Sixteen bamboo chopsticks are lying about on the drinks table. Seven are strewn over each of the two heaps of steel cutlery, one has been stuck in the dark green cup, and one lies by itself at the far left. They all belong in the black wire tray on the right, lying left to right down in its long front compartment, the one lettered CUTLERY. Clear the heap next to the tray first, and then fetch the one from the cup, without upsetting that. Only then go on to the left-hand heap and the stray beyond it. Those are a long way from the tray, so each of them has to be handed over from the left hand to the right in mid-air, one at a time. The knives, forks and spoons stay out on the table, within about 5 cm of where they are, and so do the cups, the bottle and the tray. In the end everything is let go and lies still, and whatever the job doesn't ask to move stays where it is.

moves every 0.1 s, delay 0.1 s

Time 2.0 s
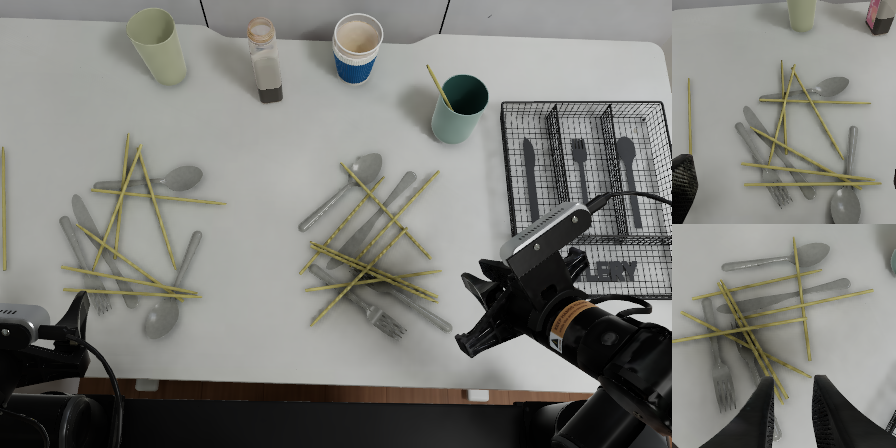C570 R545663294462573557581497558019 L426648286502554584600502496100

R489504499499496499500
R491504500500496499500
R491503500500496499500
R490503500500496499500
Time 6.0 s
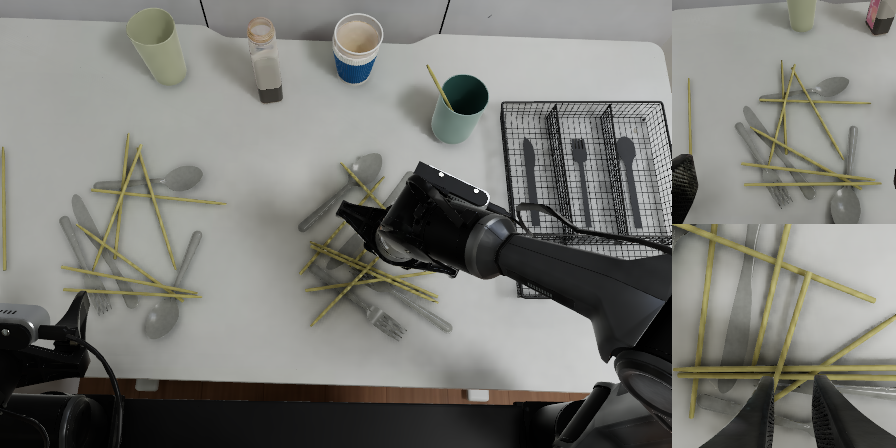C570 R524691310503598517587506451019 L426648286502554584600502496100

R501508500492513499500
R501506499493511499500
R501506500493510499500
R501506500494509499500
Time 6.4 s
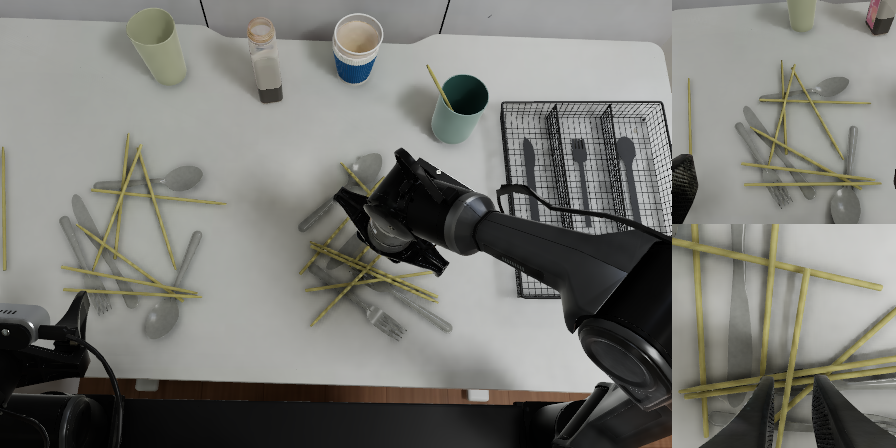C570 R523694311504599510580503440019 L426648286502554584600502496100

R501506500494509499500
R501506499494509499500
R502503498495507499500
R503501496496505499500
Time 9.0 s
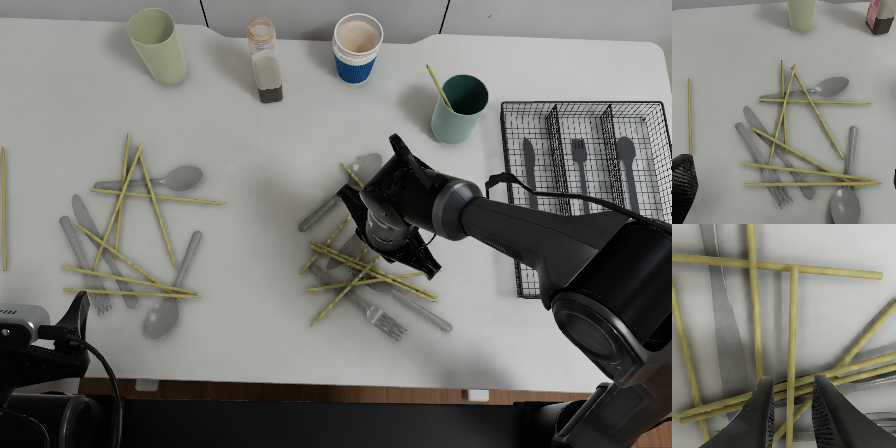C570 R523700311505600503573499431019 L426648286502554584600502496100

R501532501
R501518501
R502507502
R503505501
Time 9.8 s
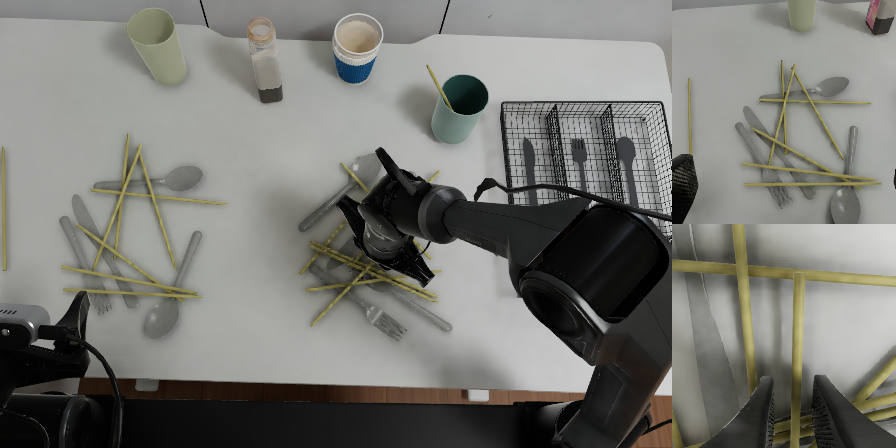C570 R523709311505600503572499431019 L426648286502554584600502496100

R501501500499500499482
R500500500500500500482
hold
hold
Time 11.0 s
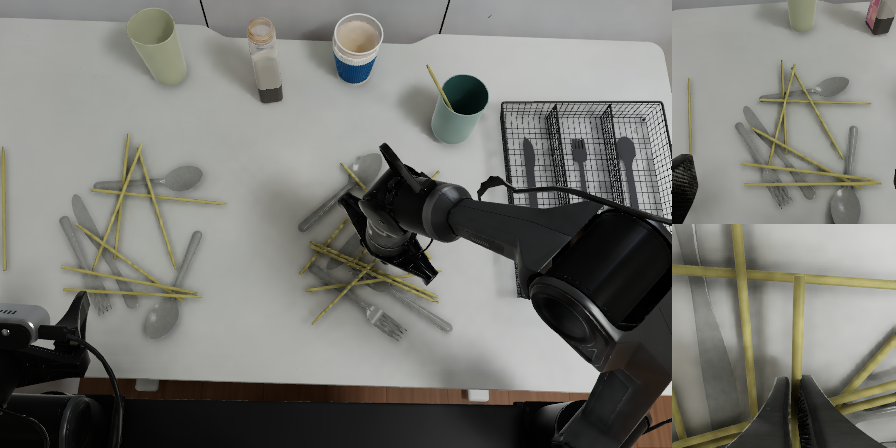C570 R524704312506600503572498431004 L426648286502554584600502496100

R498467499
R498481497
R497491497
R497494498
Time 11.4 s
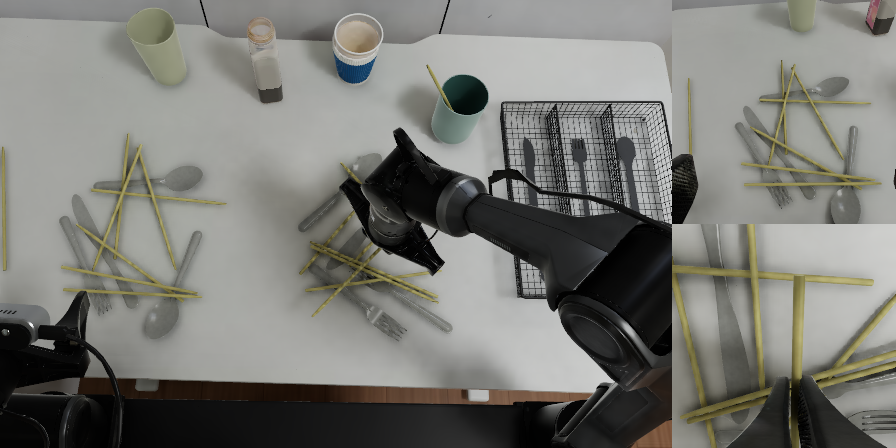C570 R524696312506600503572498430004 L426648286502554584600502496100

R497494498
R496494499
R497495499
R498497499
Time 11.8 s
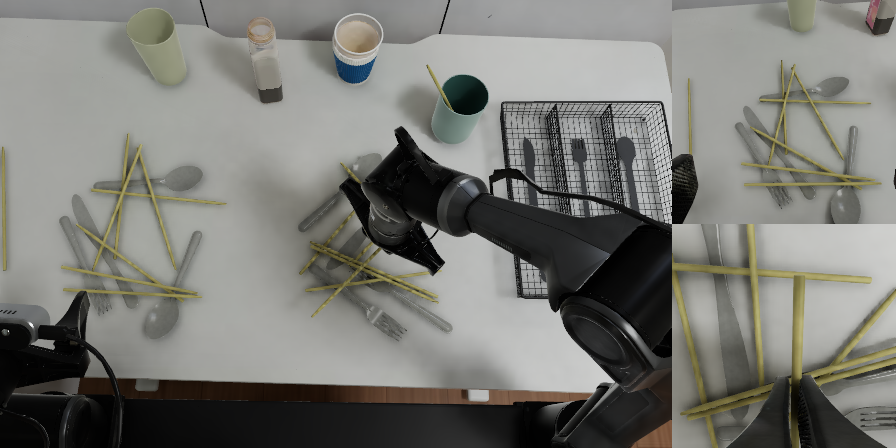C570 R524695312506600503572498430004 L426648286502554584600502496100

R499498499
hold
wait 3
R511500500500501500498
R524500499500503500498
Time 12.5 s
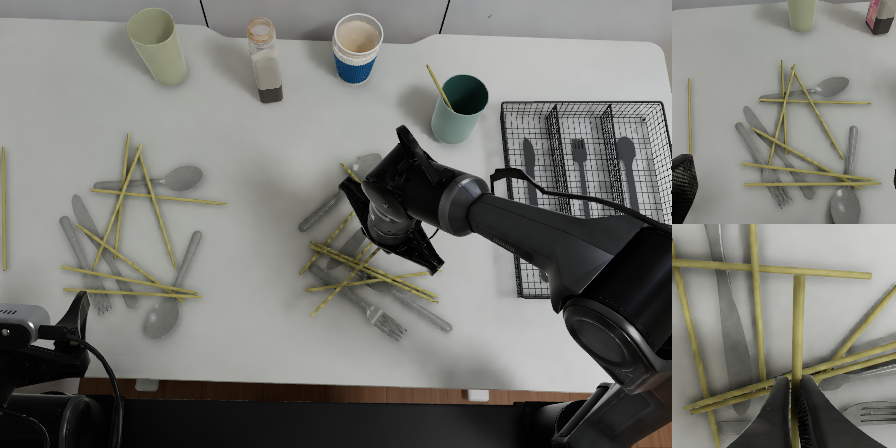C570 R524694312505600503572498430004 L426648286502554584600502496100

R537501498499506500498
R544502499499510500498
R546502499500512500498
R546502499500512500498
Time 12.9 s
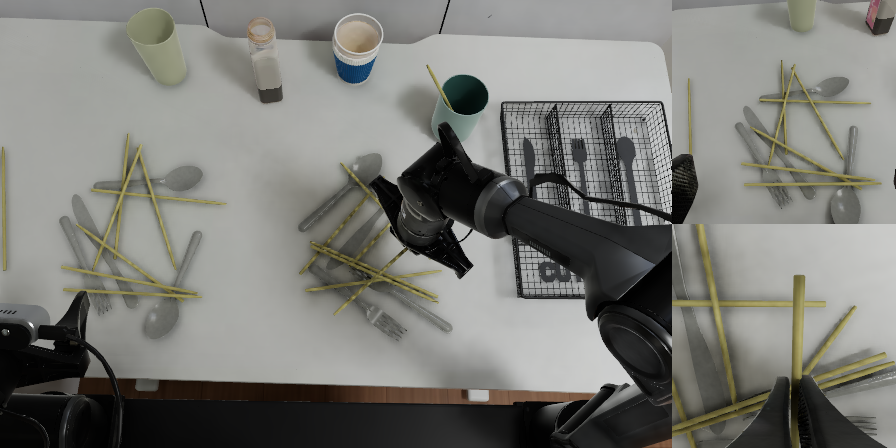C570 R535693311506600501567497426004 L426648286502554584600502496100

R546503499500512501498
R546503499500512501498
R532503499500508501498
R531503499500508500498
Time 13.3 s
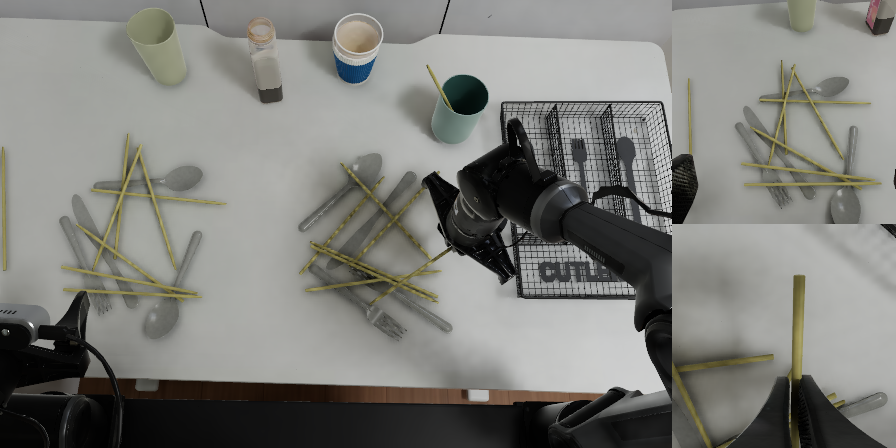C570 R549693310505600501556497417004 L426648286502554584600502496100

R536502499500510500498
R543502498500512501498
R532503498500509501498
R532503498500508500498
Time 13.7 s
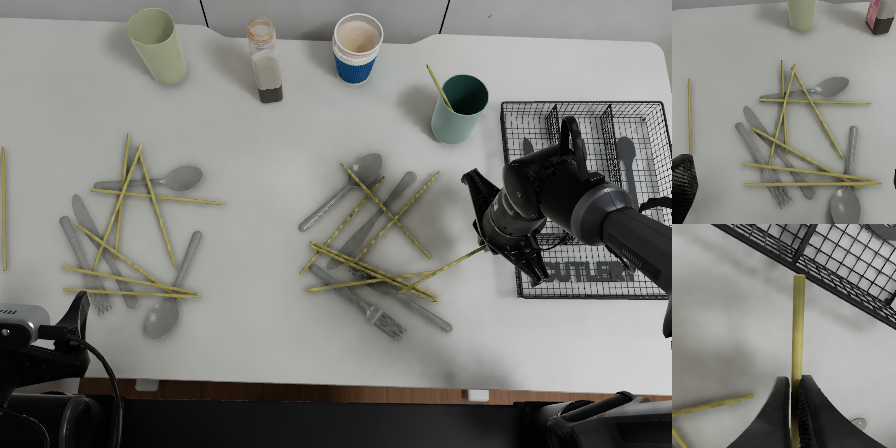C570 R560692310505600500547498412004 L426648286502554584600502496100

R536503498500510500498
R543502497500512500498
R532503497500508500498
R532503497500508501498
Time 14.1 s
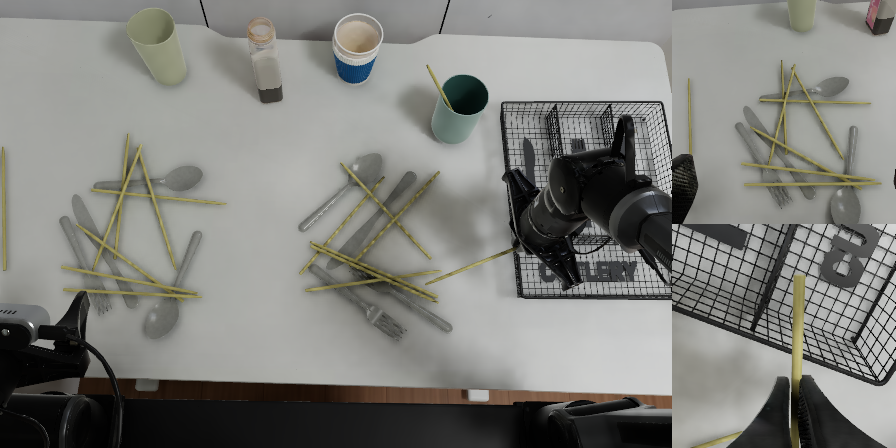C570 R572692309505600499537498407004 L426648286502554584600502496100

R536503497500509501498
R543502497500512501498
R531503497500508500498
R531503497500508500498
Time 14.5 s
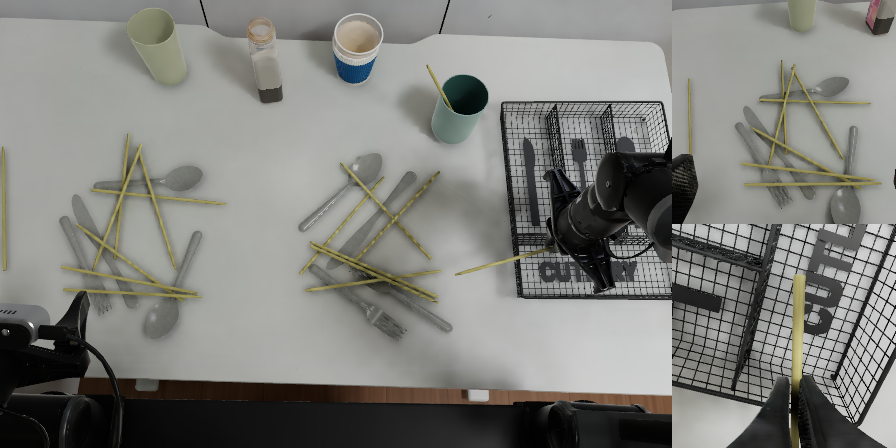C570 R583692308503600499527498404004 L426648286502554584600502496100

R536502498500510500498
R543502498500512500498
R531502500500508500498
R531506500499508501498
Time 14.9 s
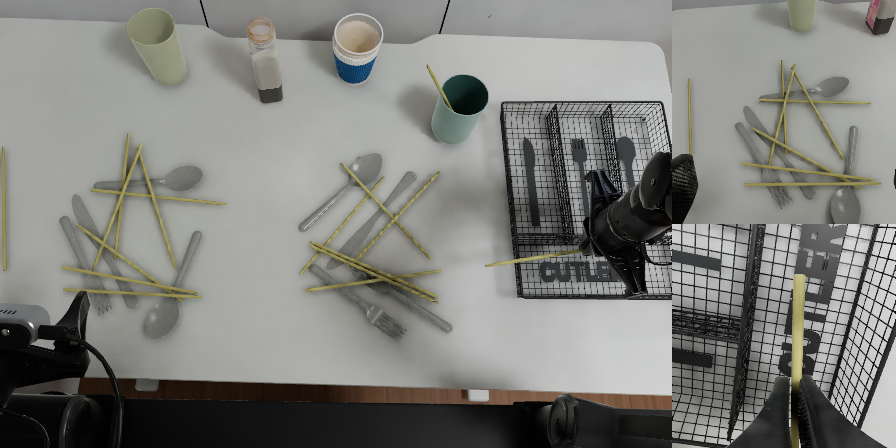C570 R594691307503600500517499401004 L426648286502554584600502496100

R536509499499510501498
R543511498499512501498
R531509498499508501498
R526518499499505500498
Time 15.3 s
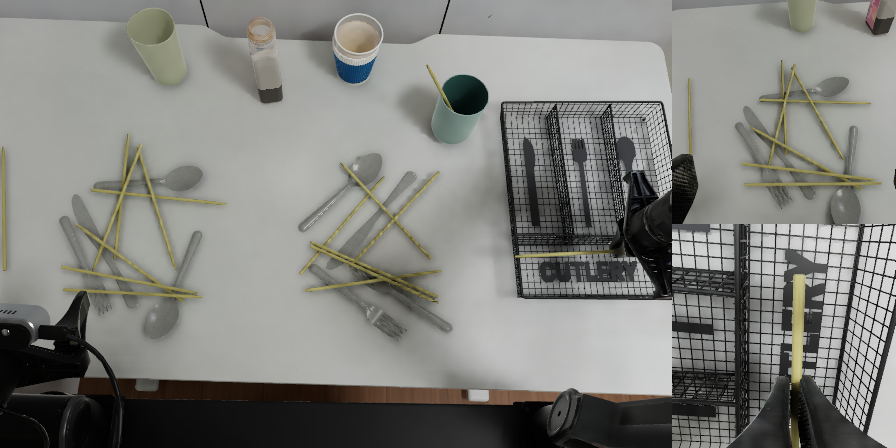C570 R605693307502600499506498400004 L426648286502554584600502496100

R523526499499504500498
R524530500500504500498
R519525501
R512523501
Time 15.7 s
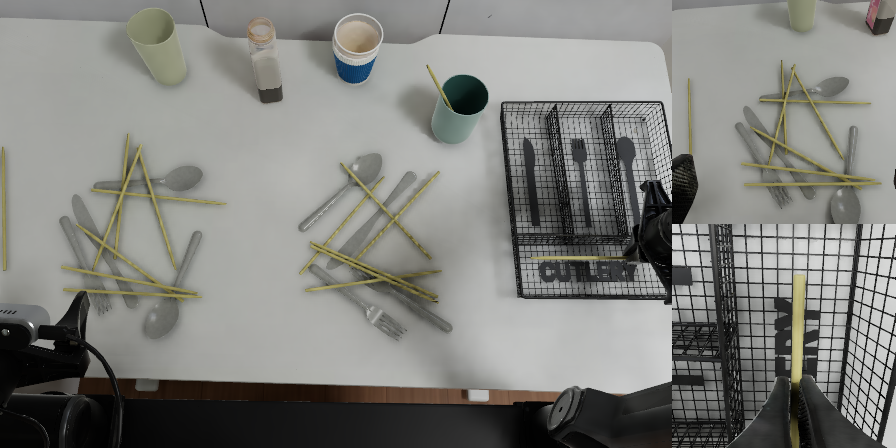C570 R612699306502600497502497400004 L426648286502554584600502496100

R506522501
R503521500
R502519498
R501518496
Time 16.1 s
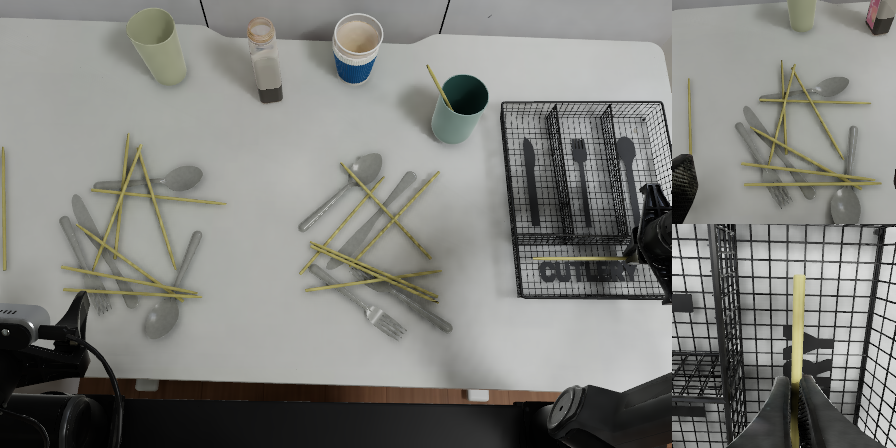C570 R614704307502600499502499400004 L426648286502554584600502496100

R500517495
R500516495
R500516494
R500515494
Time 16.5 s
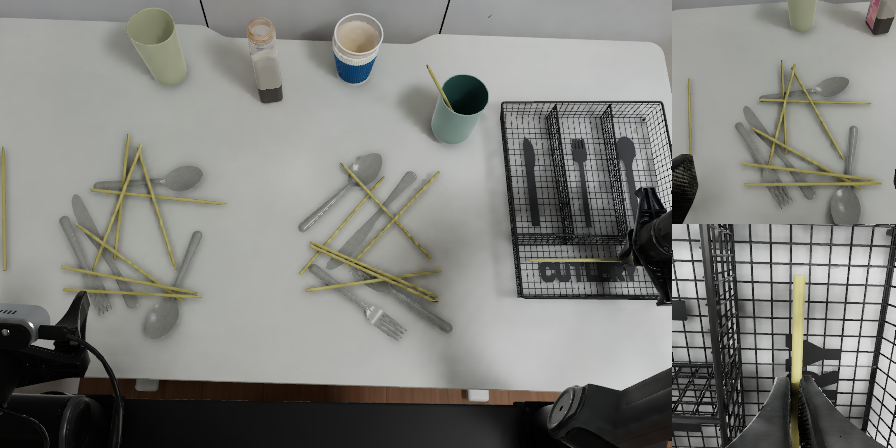C570 R614707308502600499502499400004 L426648286502554584600502496100

R500512494
R500509494
R500508494
R499508494
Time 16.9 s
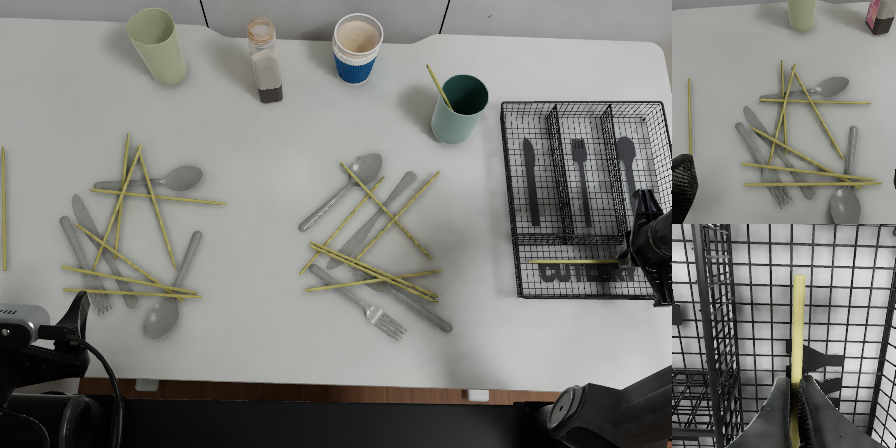C570 R614709308502600499502499400004 L426648286502554584600502496100

R499506495
R500503497
R500501499500500500514
R500500500500500500512
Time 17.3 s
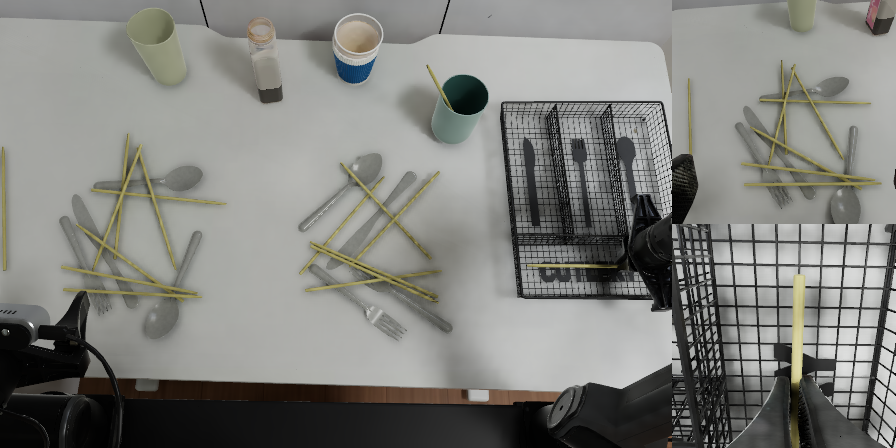C570 R614711306502600498501498400005 L426648286502554584600502496100

R500500500500500500507
hold
hold
hold
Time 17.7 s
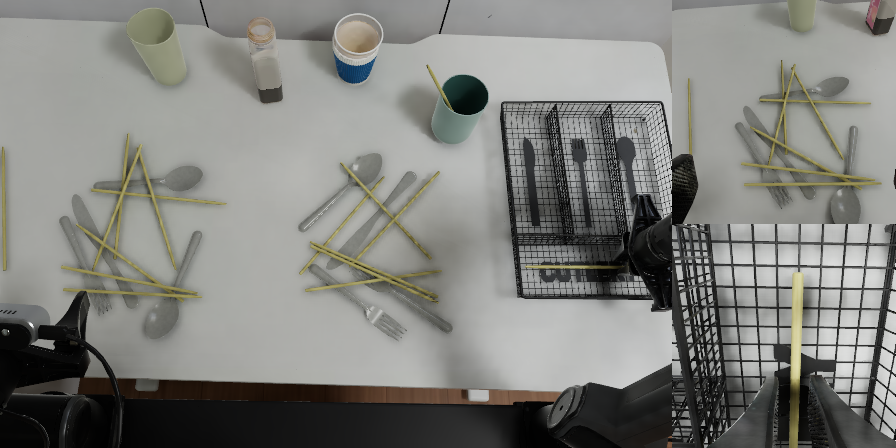C570 R614711306502600498501498400014 L426648286502554584600502497100

R500483500
R500467500
R493455499500495501500
R486451500501489502500
R479463500501481503500
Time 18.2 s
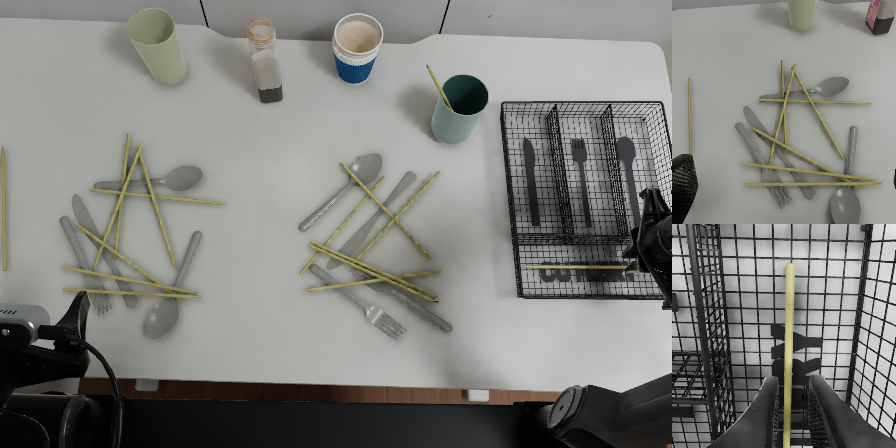C570 R613702305501600498503498400014 L426648286502554584600502496100

R476475500501477504500
R475485500501474504500
R474489500502474504500
R473492498501473504500
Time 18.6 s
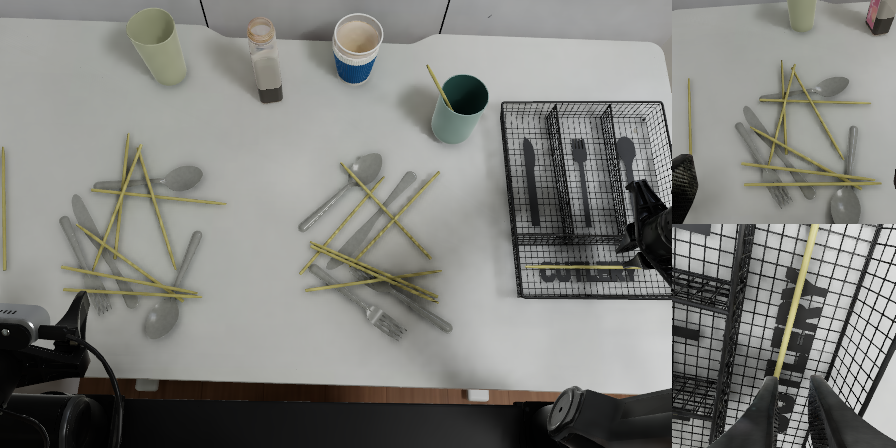C570 R607695305497600498526499404014 L426648286502554584600502496100

R473494497501473505500
R473495497501473505500
R473495497501473505500
R473495497501473504500
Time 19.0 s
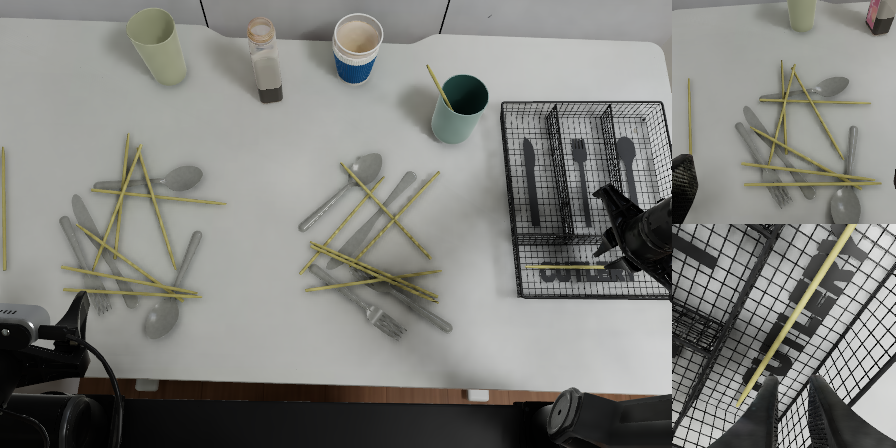C570 R599694305493600498553502415014 L426648286502554584600502496100

R473495496501473504500
R473496496501474505500
R473496496501474505500
R472497497501473505500
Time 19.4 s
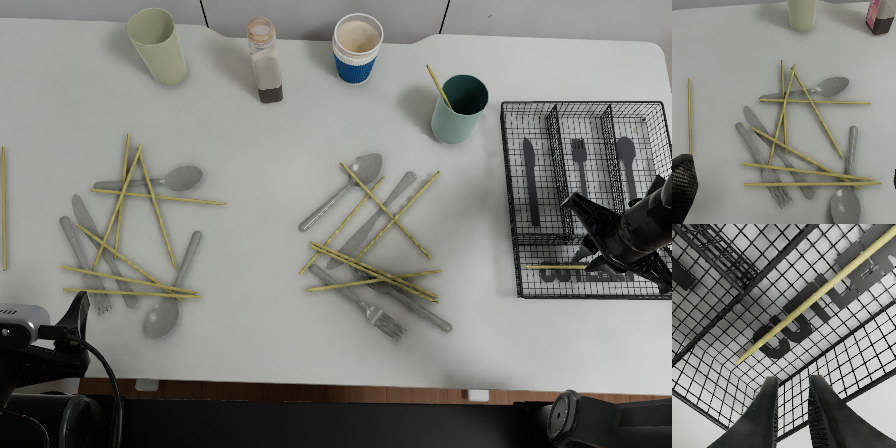C570 R591694304488599496575506434014 L426648286502554584600502496100

R472497497501473505500
R473497496501473505500
R473497495501474505500
R473497495501474505500
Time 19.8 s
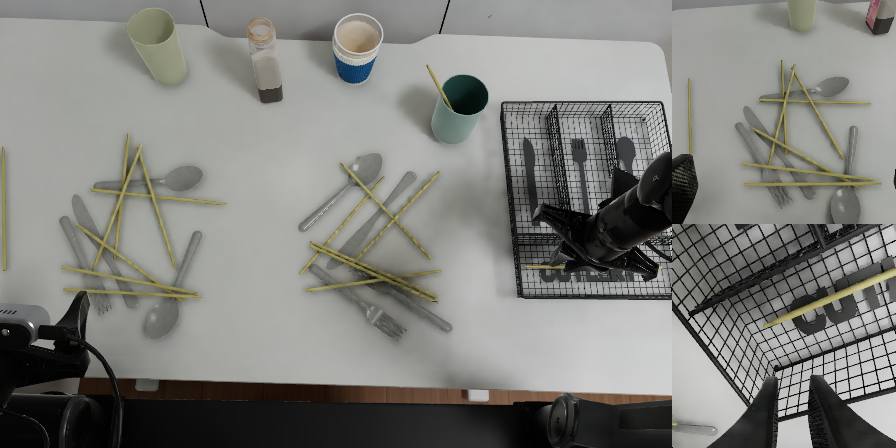C570 R583694304485599493590511458014 L426648286502554584600502497100

R473498495501473505500
R473498495501473505500
R473498495500473505500
R473499494499474505500
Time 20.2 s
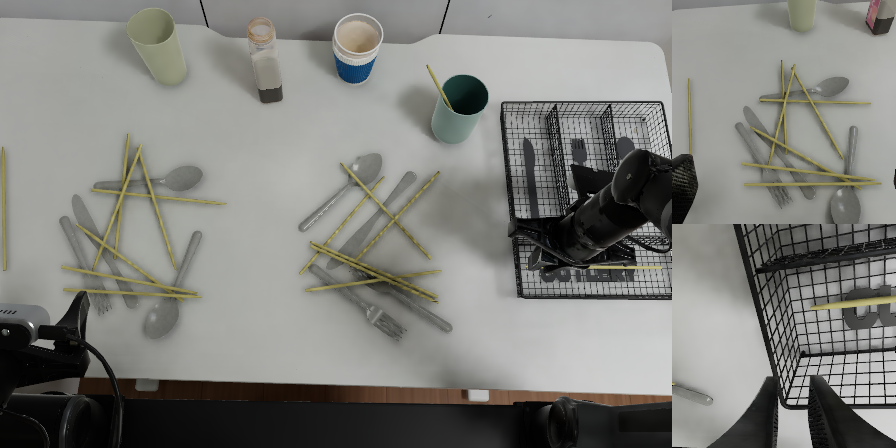C570 R575694303483598490598516485014 L426648286502554584600502497100

R473500494499474505500
R473499496500473505500
R474498497500473505500
R474498499501473505500
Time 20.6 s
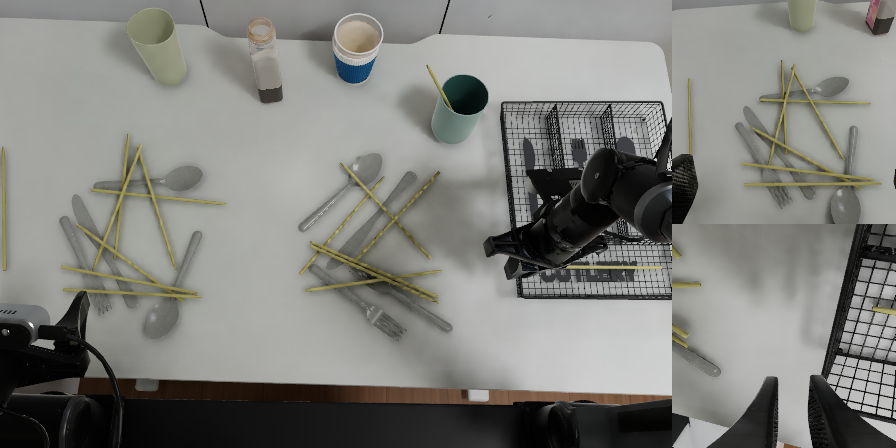C570 R567695301482597484597521513014 L426648286502554584600502497100

R474498499501474506500
R473498498501474506500
R473498498500474505500
R473498498500473505500
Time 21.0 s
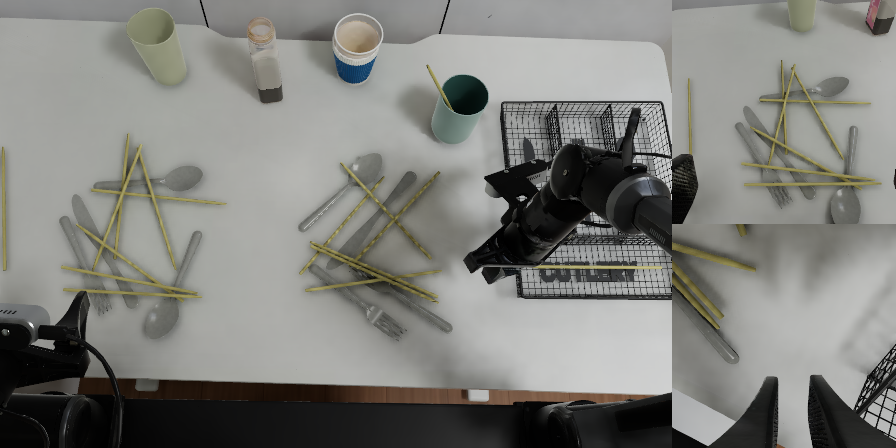C570 R559695301482596480588525540014 L426648286502554584600502497100

R474498498500473505500
R474498497500473505500
R473497497500473505500
R473497497500474506500
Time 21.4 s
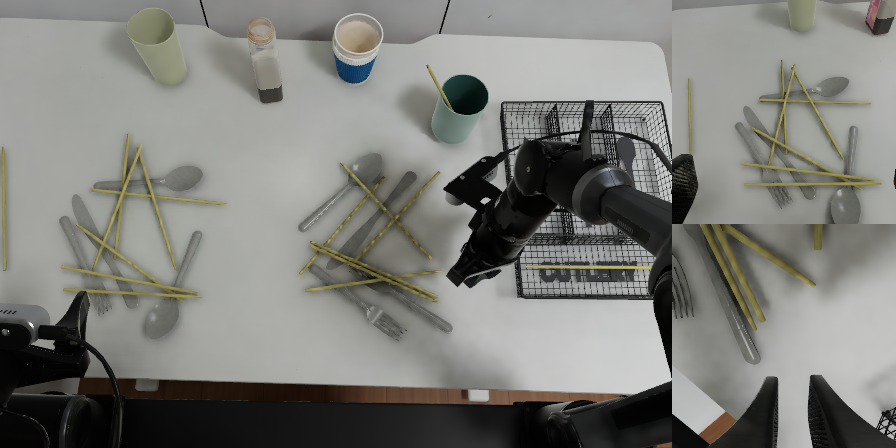C570 R551696300484595475571529564014 L426648286502554584600502497100

R474498497500475506500
R481498498500482504500
R483497498500487503500
R484497499500490502500
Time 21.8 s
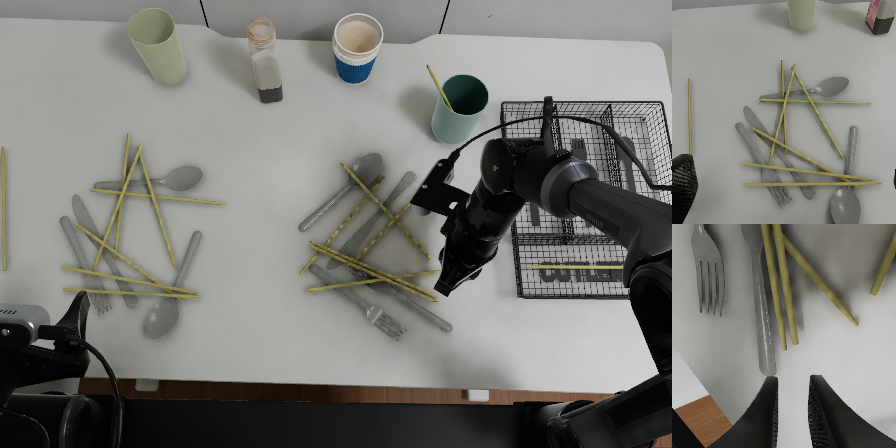C570 R545696300486595472553532579014 L426648286502554584600502497100

R485497499500491502500
R486497499500492502500
R487497498500493502500
R487497498500493502500
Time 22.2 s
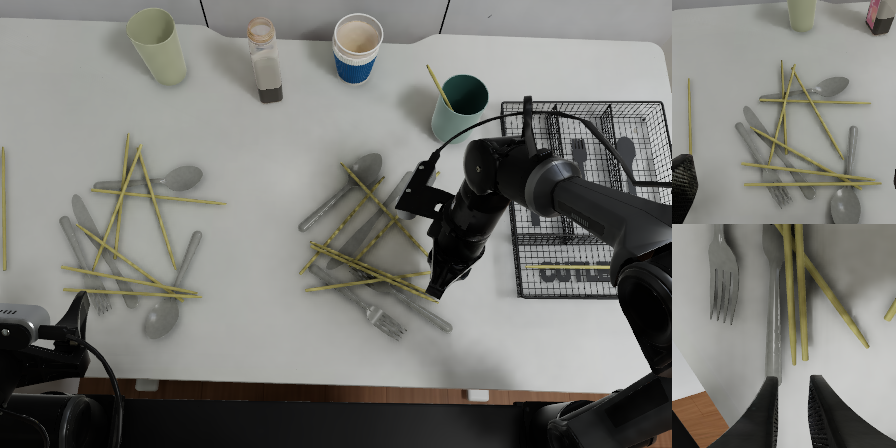C570 R541696300487595471546532583014 L426648286502554584600502497100

R487497498499493502500
R488497499499494502500
R491497499499496501500
R494497499500497501500
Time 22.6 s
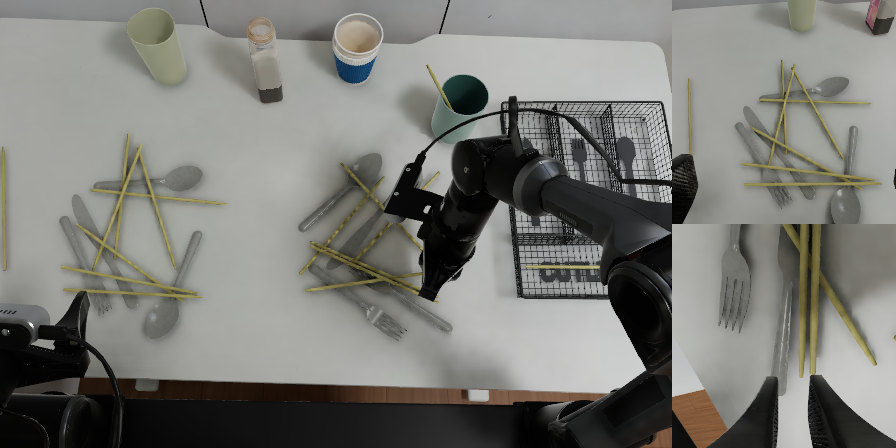C570 R538697299488595470541532585014 L426648286502554584600502497100

R496496499
R496497500
R496497500
R496496500
R497497500
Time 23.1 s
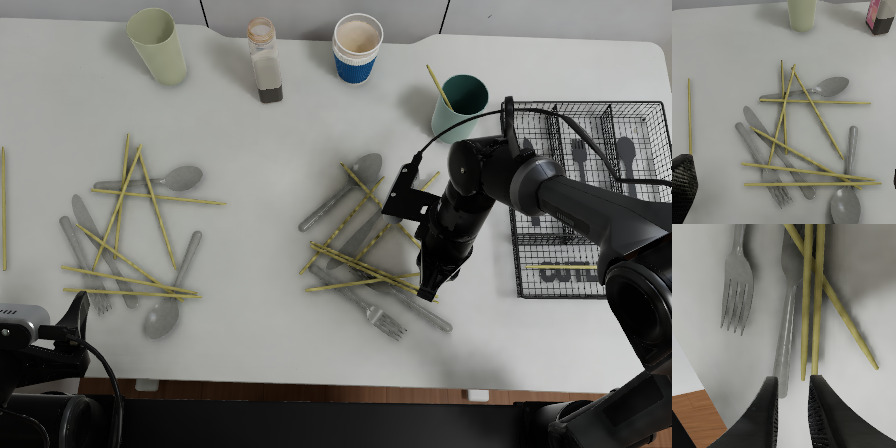C570 R538696299488595470540532586014 L426648286502554584600502497100

R498498500
R499498500
hold
hold
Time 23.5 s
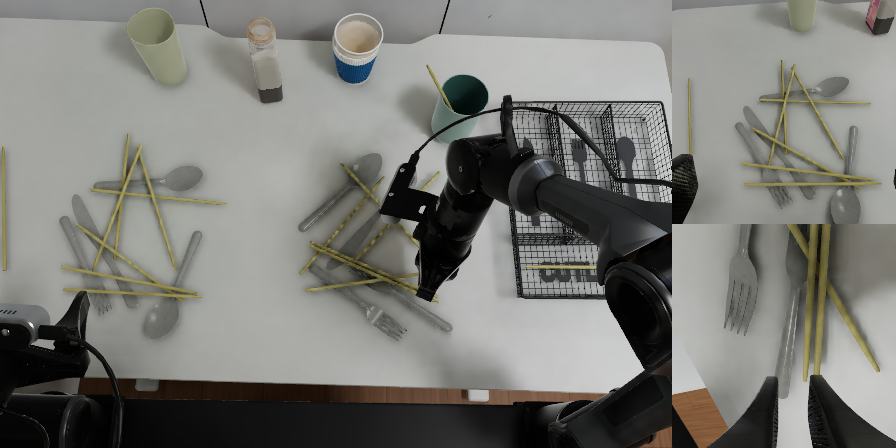C570 R537696299488594469539533586014 L426648286502554584600502497100

R500511502
R500521503
R500527504
R501523502
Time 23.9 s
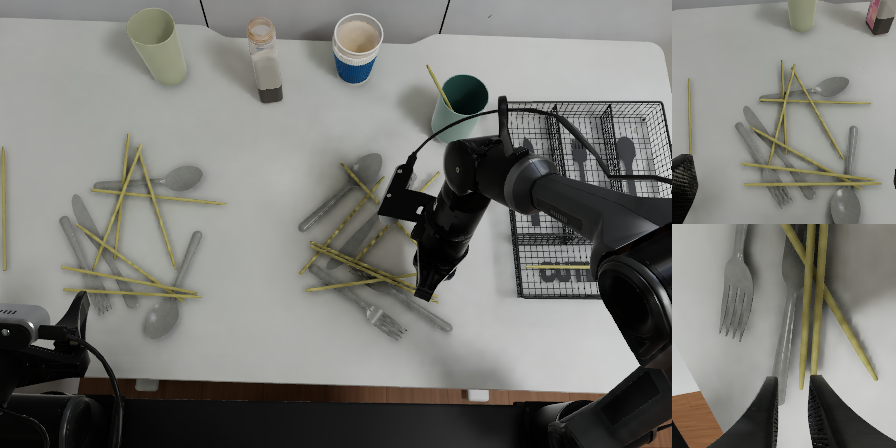C570 R537699300487594470538533586014 L426648286502554584600502497100

R502520500
R503518499
R503517499
R503515498
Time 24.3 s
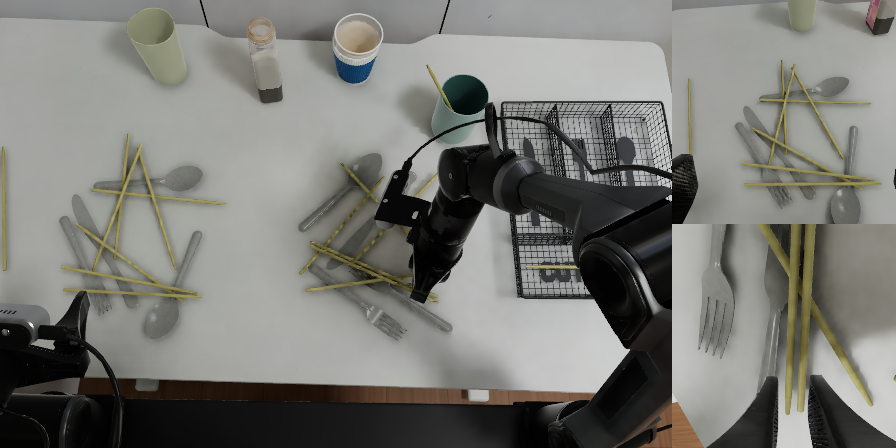C570 R536704300487594470538533587014 L426648286502554584600502497100

R503514498
R503514498
R503514498
R504513498
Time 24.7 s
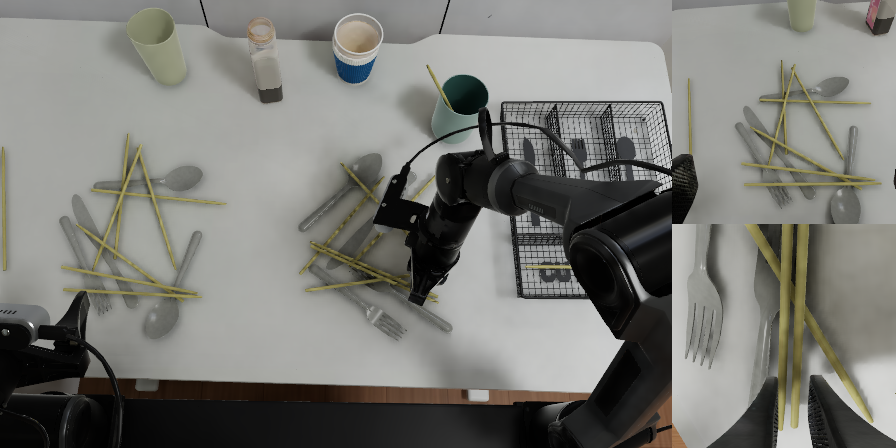C570 R536708300487594470538533587014 L426648286502554584600502497100

R504509498
R504506498
R504505498
R504505498
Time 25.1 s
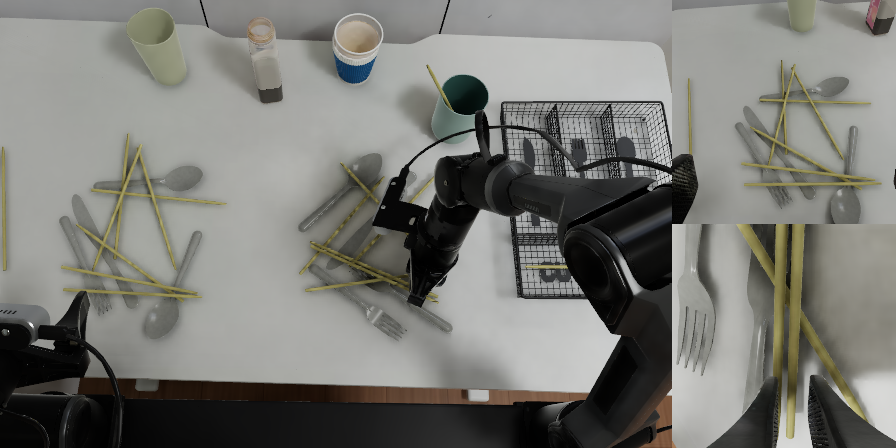C570 R536709300487595470538533587014 L426648286502554584600502497100

R504505498
R503504499
R502502499
hold
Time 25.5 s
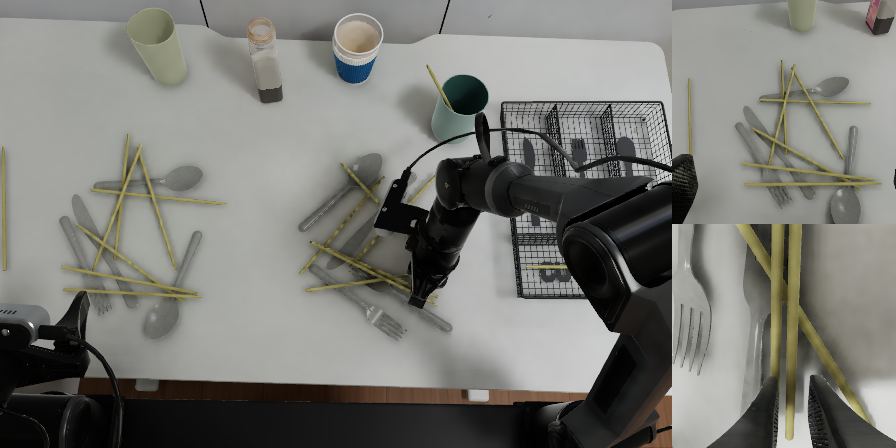C570 R537710300488594470538533586014 L426648286502554584600502497100

R501500500500500500486
R500500500501500500486
hold
hold
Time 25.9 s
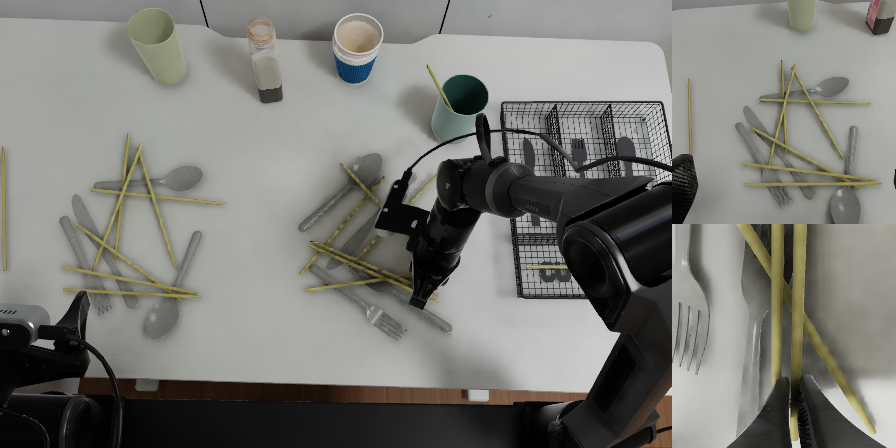C570 R537711300488595470538533586004 L426648286502554584600502497100

hold
hold
hold
hold
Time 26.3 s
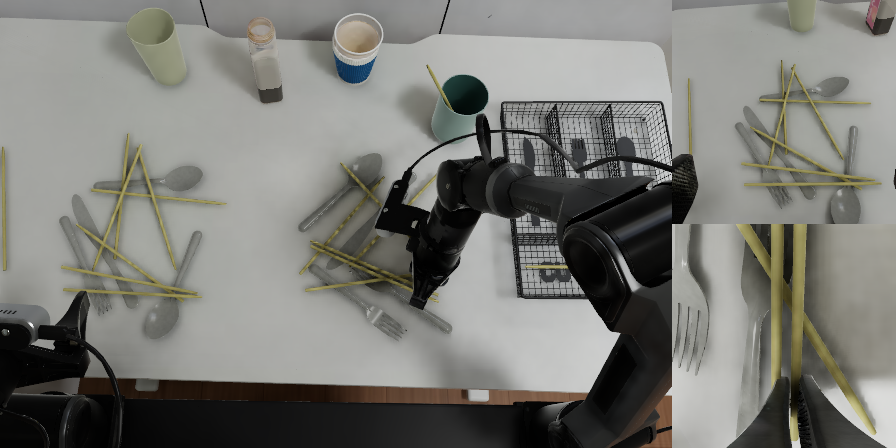C570 R537711300487595470539533586004 L426648286502554584600502497100

hold
hold
hold
R500495501
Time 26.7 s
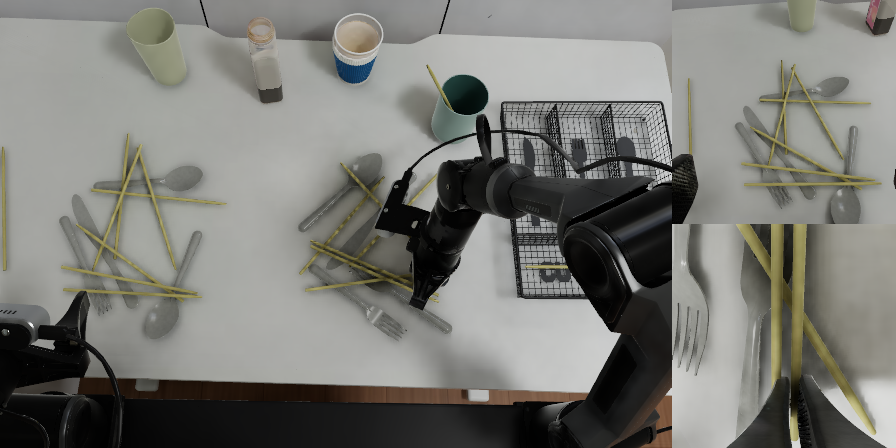C570 R537711300487595470539532586004 L426648286502554584600502497100

R500490501
R500479501
R500468500
R501460500
R500456502
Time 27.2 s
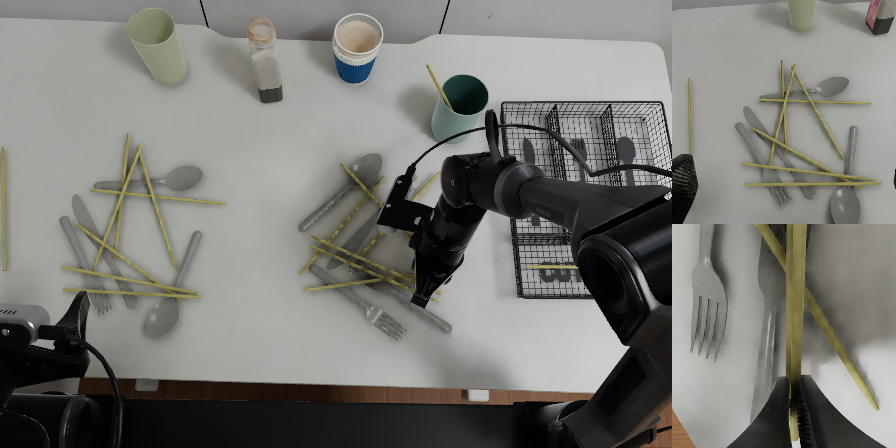C570 R537705299487595470540532586004 L426648286502554584600502497100

R500468502
R500482502
R500492501
R499495502
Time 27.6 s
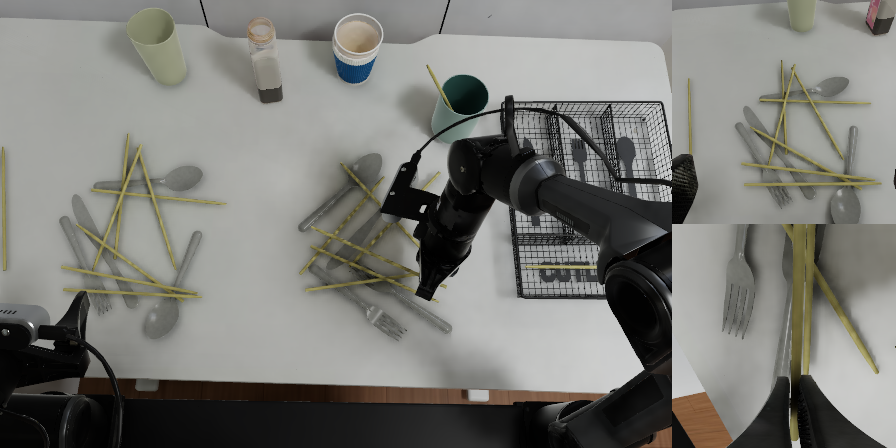C570 R537696299487594470540533585004 L426648286502554584600502497100

R499495503
R499495502
R499496502
R499497501
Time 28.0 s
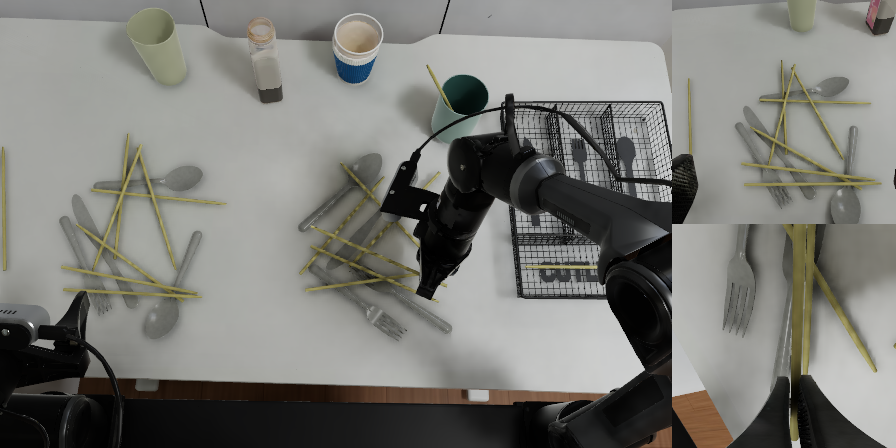C570 R537696300487595470540533586004 L426648286502554584600502497100

hold
hold
hold
hold
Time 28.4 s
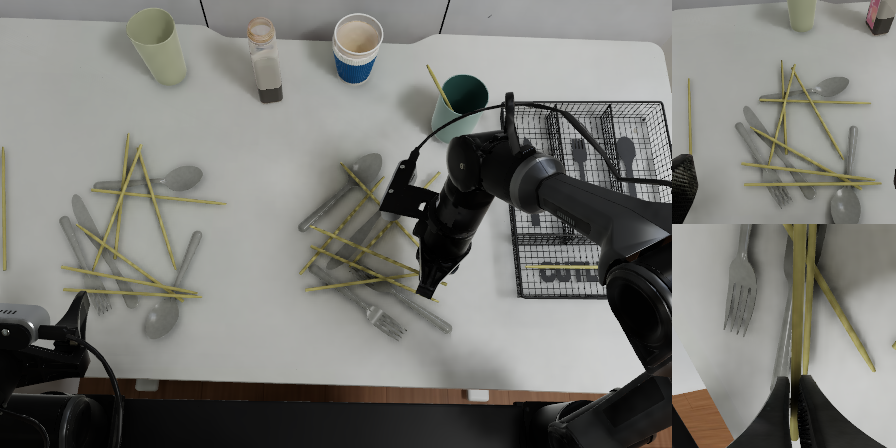C570 R537695300487595470539532586004 L426648286502554584600502497100

R505493501500502500498
R509485501500505500498
R513486501499512498498
R516491502499519497498
R517496502499523496498
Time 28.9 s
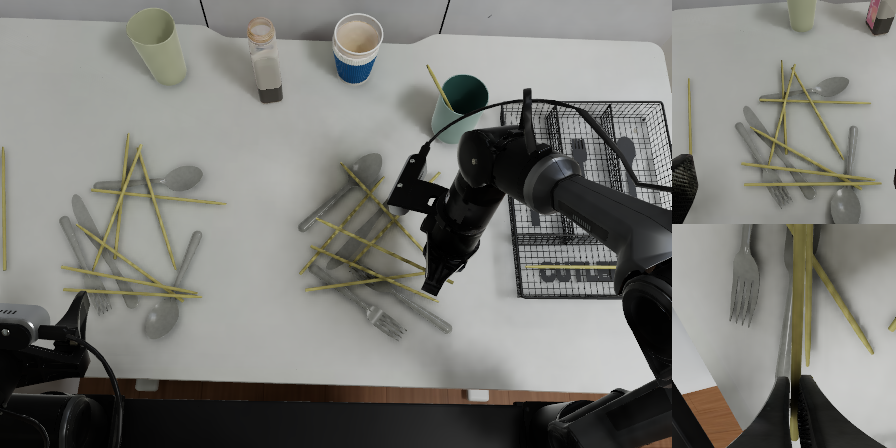C570 R539691300486595471545532583004 L426648286502554584600502497100

R518499500498525495498
R517501499498526495498
R517502500499526496498
R517503501499526496498
